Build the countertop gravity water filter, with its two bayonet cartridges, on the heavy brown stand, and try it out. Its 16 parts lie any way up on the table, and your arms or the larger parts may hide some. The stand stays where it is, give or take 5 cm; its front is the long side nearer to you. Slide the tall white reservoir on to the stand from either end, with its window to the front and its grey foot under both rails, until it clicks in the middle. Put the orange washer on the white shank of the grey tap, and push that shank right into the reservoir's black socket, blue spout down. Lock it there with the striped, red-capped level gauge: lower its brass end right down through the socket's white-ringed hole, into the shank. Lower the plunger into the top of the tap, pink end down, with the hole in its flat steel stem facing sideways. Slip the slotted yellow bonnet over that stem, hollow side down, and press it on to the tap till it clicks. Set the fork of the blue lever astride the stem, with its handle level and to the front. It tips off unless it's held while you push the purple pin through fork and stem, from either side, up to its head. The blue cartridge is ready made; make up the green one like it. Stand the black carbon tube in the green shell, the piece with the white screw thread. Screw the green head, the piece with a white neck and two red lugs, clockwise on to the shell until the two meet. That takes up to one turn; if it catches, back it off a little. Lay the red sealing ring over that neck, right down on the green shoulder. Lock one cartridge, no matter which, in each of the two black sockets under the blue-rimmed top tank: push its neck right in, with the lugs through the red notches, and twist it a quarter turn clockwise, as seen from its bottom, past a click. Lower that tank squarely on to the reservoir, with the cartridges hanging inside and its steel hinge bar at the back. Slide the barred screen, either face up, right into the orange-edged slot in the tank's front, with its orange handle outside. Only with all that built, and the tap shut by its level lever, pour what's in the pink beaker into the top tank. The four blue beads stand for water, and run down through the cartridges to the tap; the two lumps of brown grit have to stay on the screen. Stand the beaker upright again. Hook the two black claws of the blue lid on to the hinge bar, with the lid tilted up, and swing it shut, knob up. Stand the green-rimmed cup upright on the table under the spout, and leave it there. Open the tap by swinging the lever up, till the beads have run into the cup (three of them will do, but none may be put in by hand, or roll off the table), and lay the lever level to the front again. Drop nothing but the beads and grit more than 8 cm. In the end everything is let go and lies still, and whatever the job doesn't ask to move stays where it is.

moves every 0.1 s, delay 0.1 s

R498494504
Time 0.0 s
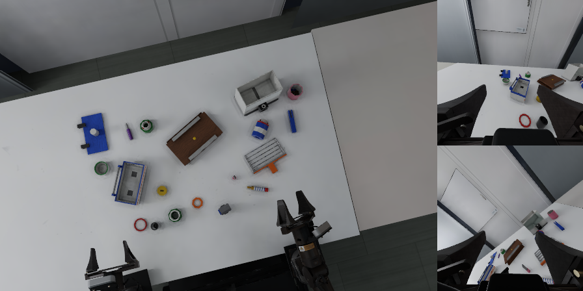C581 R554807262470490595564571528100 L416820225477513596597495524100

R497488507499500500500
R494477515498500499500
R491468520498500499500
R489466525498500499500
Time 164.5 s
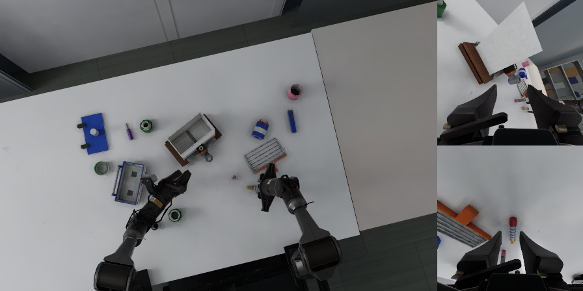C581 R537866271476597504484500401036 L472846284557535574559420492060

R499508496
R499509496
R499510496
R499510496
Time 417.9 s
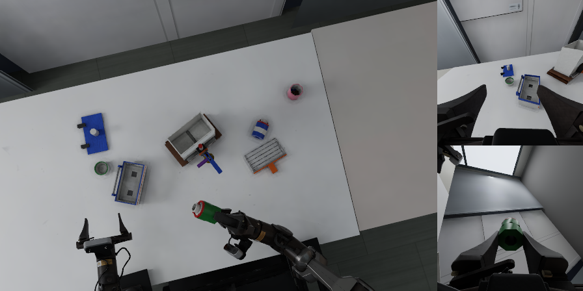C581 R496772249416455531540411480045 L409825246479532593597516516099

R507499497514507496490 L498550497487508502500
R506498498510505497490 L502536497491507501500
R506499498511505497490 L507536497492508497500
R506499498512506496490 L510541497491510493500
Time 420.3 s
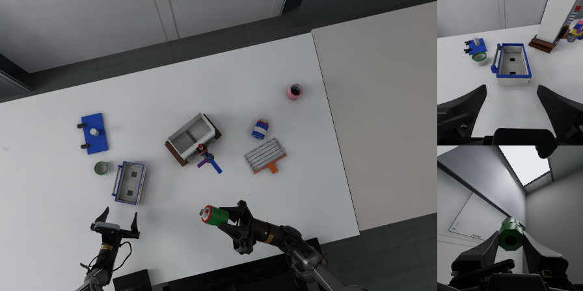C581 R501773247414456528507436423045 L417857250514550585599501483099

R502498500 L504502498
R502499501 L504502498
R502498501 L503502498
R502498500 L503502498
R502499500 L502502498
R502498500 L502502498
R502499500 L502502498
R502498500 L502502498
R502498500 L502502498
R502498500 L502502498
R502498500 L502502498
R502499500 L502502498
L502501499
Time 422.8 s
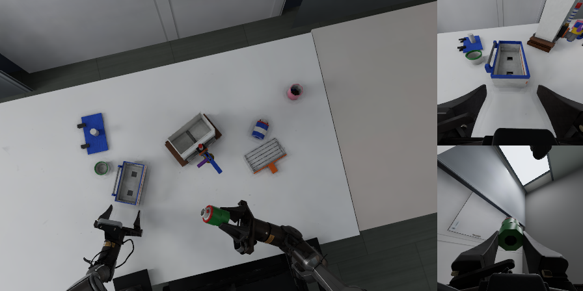C581 R502772247415456528508437423045 L419860253516551584598499482099

L500505516
L500504513
L500503512
L500502510
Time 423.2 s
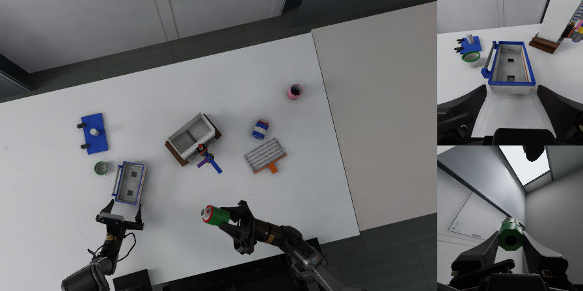C581 R502772247415456528508437423045 L420862258516550585598499482099

L500502510
L500503510
L501503510
L500501507
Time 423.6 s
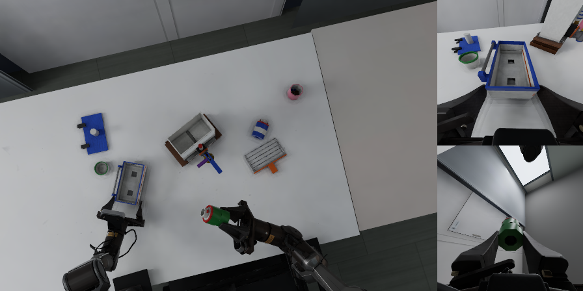C581 R502772247415456528508437423045 L420864261516550585598499482099

L499499504
L499498502
L499498502
L499499502
L499499502
L499498502
L499498502
L499498502
L499498502
L499498502
L499498502
L499498502
hold
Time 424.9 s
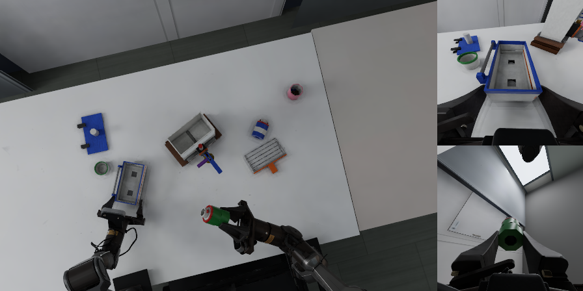C581 R502772247415456528508437423045 L420864262515550585598499483099

L500499501501500500460
L500499500500500500460
L500499500500500500460
L500500500500500500460
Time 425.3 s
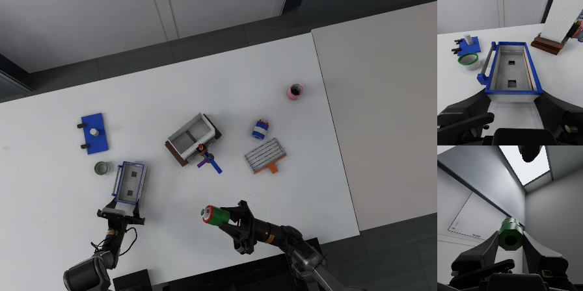C581 R502772247415456528508437423045 L420864262515549586598500483076

L500500500500500500460
L500500500500500500460
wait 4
L500493500
L500487500
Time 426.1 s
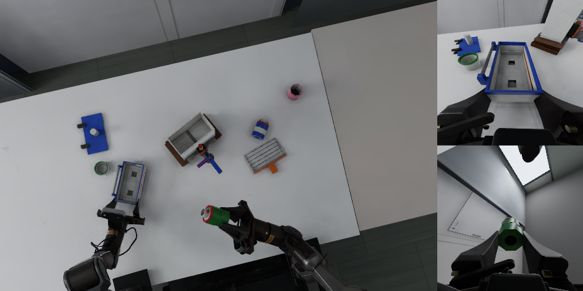C581 R502772247415456528508437423045 L420864262515549586598500483076

L501469500
L502453500501499500490
L507443499503496501490
L512439498505494501490
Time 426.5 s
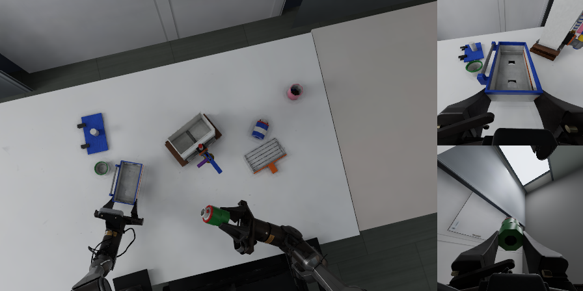C581 R502772247415456528508437423045 L420854262514550586599501484076

L517438497507493498490
L518438497508492495490
L519437497508492491490
L520437497508493488490
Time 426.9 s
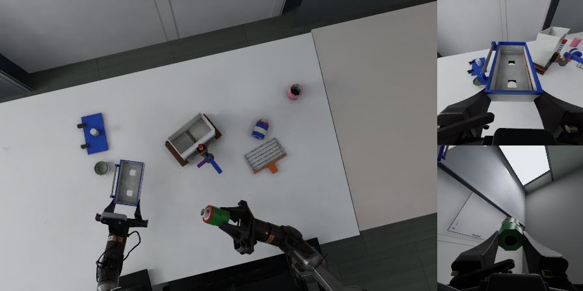C581 R502772247415456528508437423045 L427835261509544590599503489076

L522437496507494483490
L524437496506495481490
L525437495504496478490
L526437494502497477490
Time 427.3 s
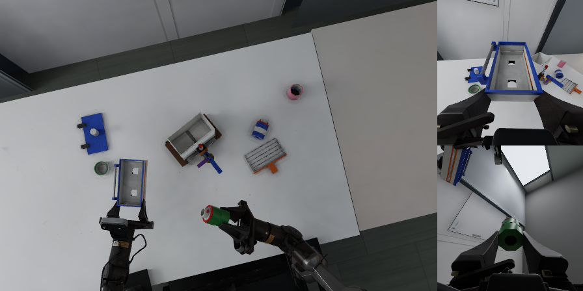C581 R502772247415456528508437423045 L435816260510536593599488494076

L526438494499498475490
L526440493497500475490
L526443492495501476490
L528445491494503477490
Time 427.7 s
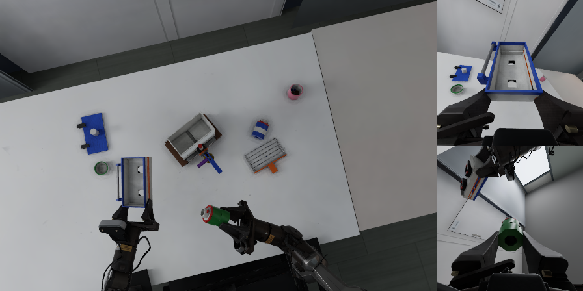C581 R502772247415456528508437423045 L444797259516534593592461498076

L529447490493503477490
L528448490492503478490
L528452491490503478490
L528455492488503479490
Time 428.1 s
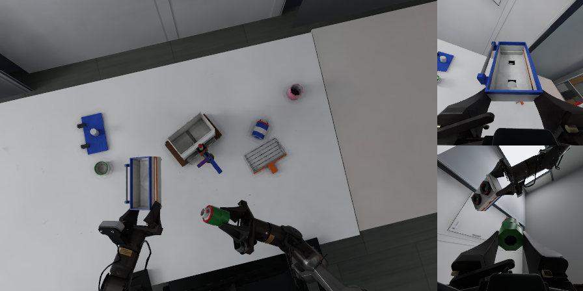C581 R502772247415456528508437423045 L453780257528536589580440500076

L529459492486504480490
L530460491485504481490
L531464490484505483490
L531467489483506484490
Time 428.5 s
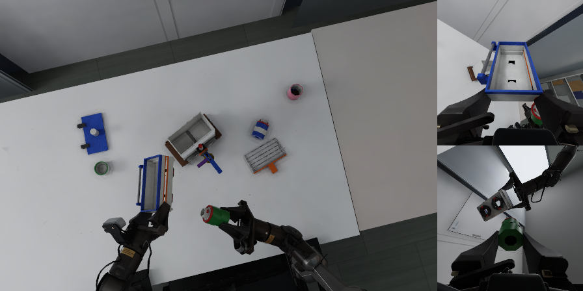C581 R502772247415456528508437423045 L463766255540542582564424508076

L528477490483506487490
L524485490485505490490
L520491491487504492490
L513494493491503495490
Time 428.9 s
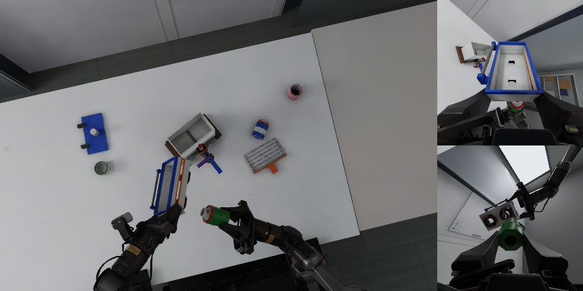C581 R502772247415456528508437423045 L473759253550550571554418519076

L510497494495502497490
L509498494
L508499495
L506499497500499499490
